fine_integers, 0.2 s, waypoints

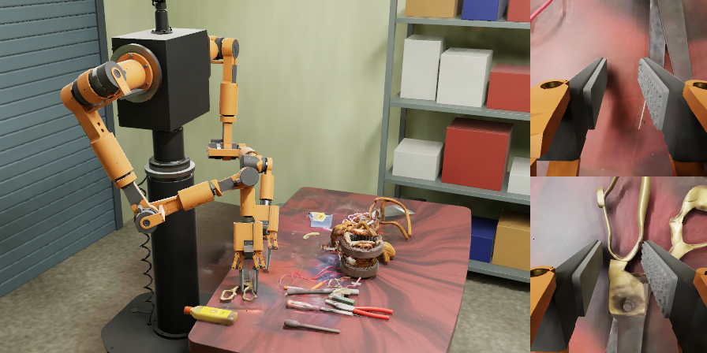R 361 -217 19, 13 -32 -94, -92 -39 0, 33. L 353 -81 19, 13 -53 -84, -97 -24 0, 27. Camera 938 -1681 939, -32 88 -34, 94 34 0
36114,-21693,1898,24336,-16020,4312,3297,35259,-8109,1930,21375,-16776,6300,2677

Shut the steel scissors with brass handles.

36202,-21702,2241,24277,-16051,4300,4076,35348,-8092,2410,21322,-16821,6251,2784
